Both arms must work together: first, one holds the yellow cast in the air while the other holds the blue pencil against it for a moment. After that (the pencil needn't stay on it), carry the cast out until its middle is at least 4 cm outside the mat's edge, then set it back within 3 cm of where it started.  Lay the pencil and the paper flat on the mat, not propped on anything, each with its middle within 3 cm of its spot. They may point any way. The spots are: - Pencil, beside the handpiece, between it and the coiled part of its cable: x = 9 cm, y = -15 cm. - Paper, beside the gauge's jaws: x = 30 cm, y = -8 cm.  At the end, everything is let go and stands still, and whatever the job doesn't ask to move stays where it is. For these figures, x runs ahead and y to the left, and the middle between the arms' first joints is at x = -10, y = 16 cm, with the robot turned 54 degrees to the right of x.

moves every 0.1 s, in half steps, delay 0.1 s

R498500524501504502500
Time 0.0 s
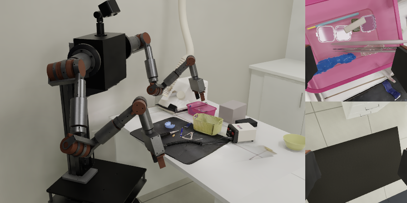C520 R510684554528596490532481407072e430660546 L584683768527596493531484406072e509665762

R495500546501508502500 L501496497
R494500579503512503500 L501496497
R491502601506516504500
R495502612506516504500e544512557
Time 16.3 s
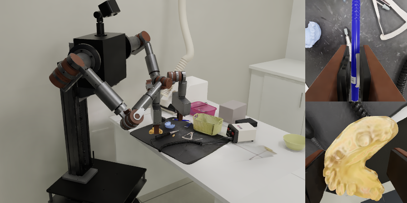C520 R506688649499600500511500401052e473647587 L542687688496598518536518408008e519647740

L494504494489544512493e498508505
L495504493489546510493e496508506
L495504491489548510493e496508506
L493504492489548510493e498506505
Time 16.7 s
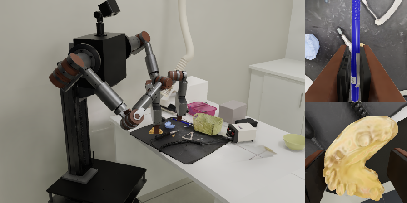C520 R506688649499600500511500401052e473647587 L540688686493599512500512401008e518649742

L494502494487548511493e498508507
L496502495486548509493e496508508
L495502493486548507493e496508506
L494502494487548507493e496508506
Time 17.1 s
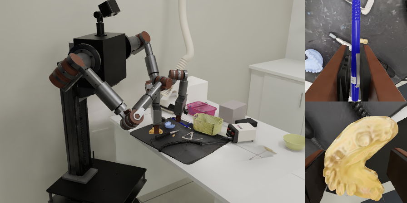C520 R506688649499600500511500401052e473647587 L539688685489599505463501407008e517650743

L495502493487548507493e498506505
L495502493485548505493e496508508
L496500495484546503493e494510508
L496500495484546503493e496508508
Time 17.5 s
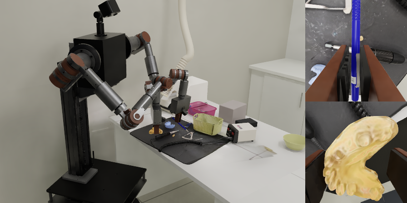C520 R506688649499600500511500401051e473647587 L538688684487599499432490427008e516652744

L498500494484548503493e496506506
L498500494485546501493e496506506
L496500495485544501493e496508508
L496500495485544501493e496508508
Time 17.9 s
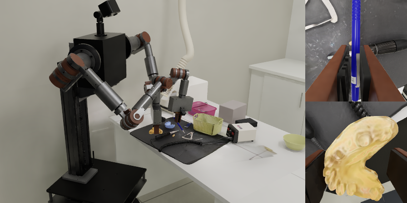C520 R506688649499600500511500401051e473647587 L538688683484598493411482458008e515654746

L499500496485544499493e496508508
L499498496484542497493e496508508
L499498496484540497493e496508506
L498498494485540499493e496506506
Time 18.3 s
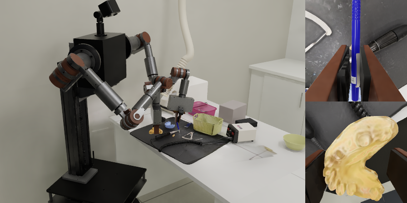C520 R506688649499600500511500401051e473647587 L537688682482598487402481491008e515655747

L499498496486538496493e498506505
L499498496486536496493e496506506
L499500496486534496493e496506506
L499498498488532496493e496506506
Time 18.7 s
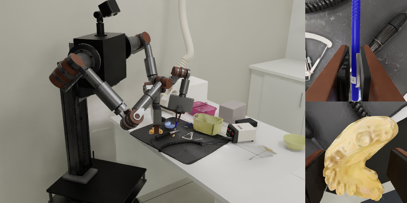C520 R506688649499600500511500401051e473647587 L537688681480596482403484520008e514656749

L499498498488532496493e498504505
L499498498488530496493e498504505
L499498498490526495493e498506505
L501498497490524495493e498504505
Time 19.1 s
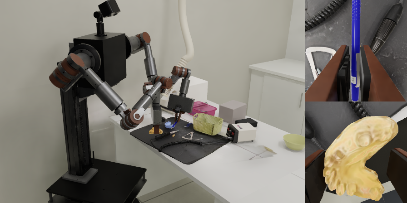C520 R506688649499600500511500401051e473647587 L537687681479595478410490543008e513657750

L499498498490522495493e497504503
L499498498492520496493e497504503
L499500498492518496493e499502503
L501500497492514496493e499504503
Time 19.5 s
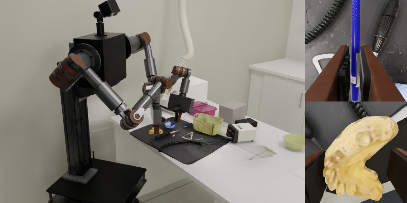C520 R506688649499600500511500401051e473647587 L537687680479595475418496557008e513658750

L500500500495512498493e499502503
L500498500497510497493e500500500
L499498498497508499493e500500500
Le500500500
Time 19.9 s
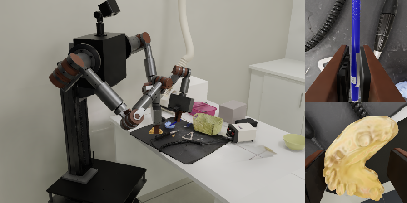C520 R506688649499600500511500401051e473647587 L537686680479594474422500563008e512659751

Le500500500
hold
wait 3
R516498520
R531500538
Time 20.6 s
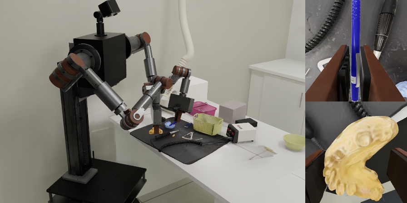C520 R507689651499600500511500401051e474646589 L537687680478594474422499563008e512659751

R534498543
R531498540
R517498524
R505498507
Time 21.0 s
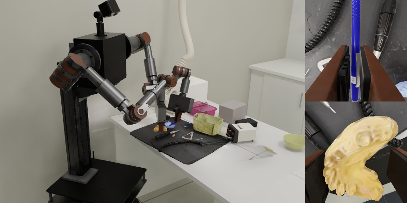C520 R513688658499600501511501401051e477644596 L537687680478594474422499563008e512659751

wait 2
R501500502
R501500504
R503500503
R503500503
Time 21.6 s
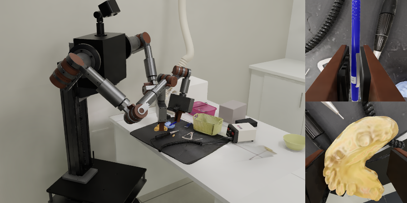C520 R513688658499600500511500401051e477643597 L537687680478594474422499563008e512659751

hold
R501500504
R503500503
R503500503
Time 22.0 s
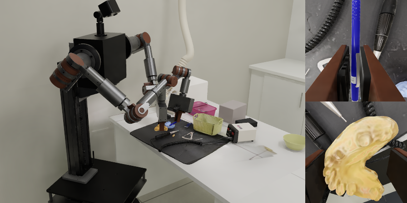C520 R514688659499600500511500401051e477643597 L537687680478594474422499563008e512659751

R504500505
R502498506
R501498504
R504500505
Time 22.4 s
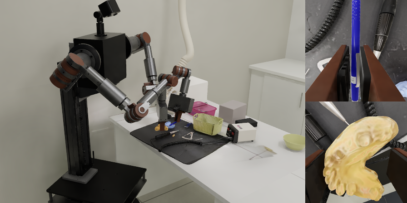C520 R514688660499600500511500401051e478643598 L537687680478594474422499563008e512659751

R504500505
R500500500
R500500500
hold
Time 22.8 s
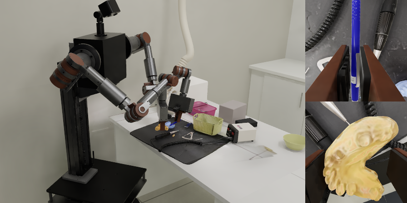C520 R514688660499600500511500401051e477644597 L537687681478594474422499563008e513659751

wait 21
R476506487
R452510473
R429518455 L486516486500506500493e524502519
R414522448 L472532470500514500493e531500521
R408524446 L461550461501522497493
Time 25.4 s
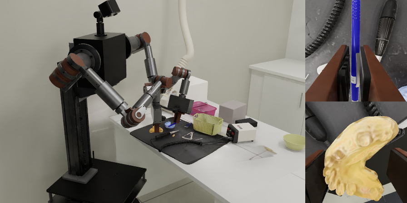C520 R502690653500600500511500401051e471649589 L534690677476594475425499566008e515658752

R409522447 L450558448499526498493
R428518458 L457556458500520500493e519490500
R446516466 L469552473502514499493e532490508
R472508482 L490552491502508499493
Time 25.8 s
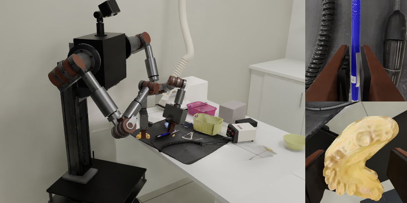C520 R486694644500600500511500401051e463655580 L526702668474594478436500577008e517658752

R494502494 L497550497
L498538501
Re513486489 L499526503e530494519
Re514484486 L501518502e539488520
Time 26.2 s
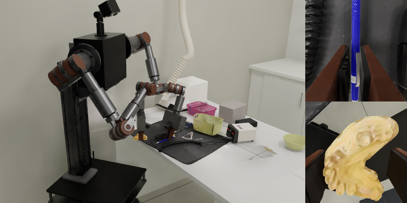C520 R484695643499600501511501401051e462656578 L524710667472593478437500577008e519658754

L506516504
L503508501
hold
hold
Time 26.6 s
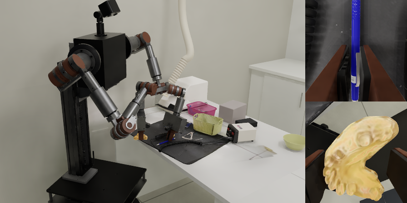C520 R485695643499600500511500401051e463655577 L525712668473594478437500577008e523657756

hold
hold
hold
hold
R506504523500508500490 L498500501500500500527
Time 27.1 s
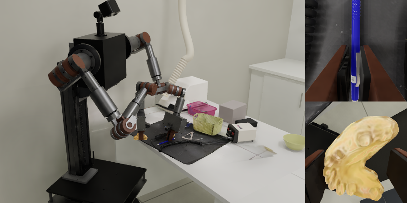C520 R485695643499600500511500401051e464655579 L525712668473594478437500577008e523657756

R515508548500518500490 L500500500500500500527
R520510574500526500490 L500500500500500500513
R526512591500532500490 Le527488510
R526512597502532499490 L500476500e535480509
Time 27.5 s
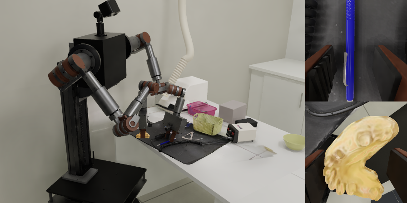C520 R490697656500600500492499400051e465655591 L525712667472594478437499577034e524656756

R526512597502532499490 L505454502
R525522593501532502490 L515432495500486500500
R524530591501534502490 L529420492500474500500
R516538569500528500490 L545424488500462500500e535472502
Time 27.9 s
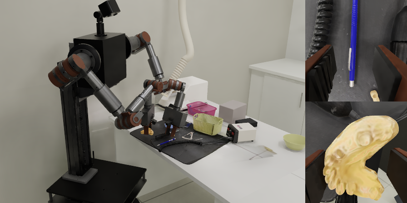C520 R496702676499600500467500406051e465655608 L528699667475594477430499571034e529652756

R509544548500520500490 L556432484500450500500e536472504
R503542520500510500490 L551450488499458498500
R498532507 L535462492497470499500
R498522501 L518480496498484501500
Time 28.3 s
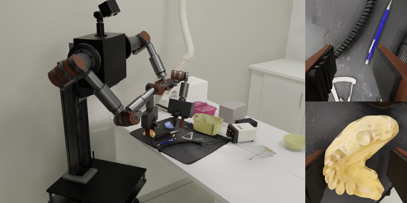C520 R497710682500600501458501409051e462656615 L539687665484594470411500546034e534648756

R497516499 L501496497e522484509
R500508500e508494493 Le522486509
Re511494494
hold
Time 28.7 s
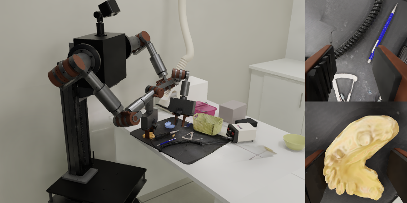C520 R497712682500600500458500409051e462656615 L539687665485594470410500544034e535647757

hold
hold
L504494501e499500498
L517478505496502495500e489508498
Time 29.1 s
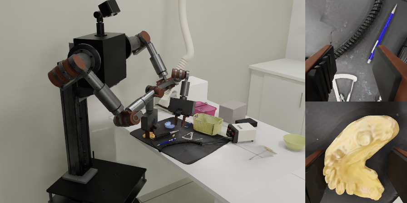C520 R497712682500600500458500409051e462656615 L539687665484594470411499545034e534648757

L535462515490502491500e474522499
L554454534488498489500e458534500
L568456559490492489500e447540500
L575468590493484492500e436542499
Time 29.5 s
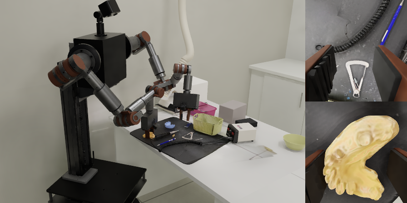C520 R497712682500600500458500409051e462656615 L551677673494593463411511544034e527653757

L570488626499478496500e428544500
L552512653504472501500e423540500
L527530666509470507500e423536500
L500540666511470513500e430528500
